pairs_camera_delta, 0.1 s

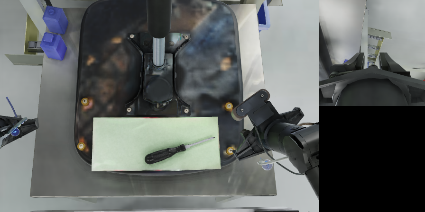R 208 52 810, -15 -5 99, -83 55 -10, 24. L -336 37 818, -10 -20 98, -98 19 -6, 23. Camera 919, 0 -30 -95

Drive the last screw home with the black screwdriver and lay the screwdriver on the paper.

R: position x=+32 y=-9 z=+2 rotation rx=+2.1 ry=+1.2 rz=+11.7 grip=+1 | L: position x=+0 y=+0 z=+0 grip=+1
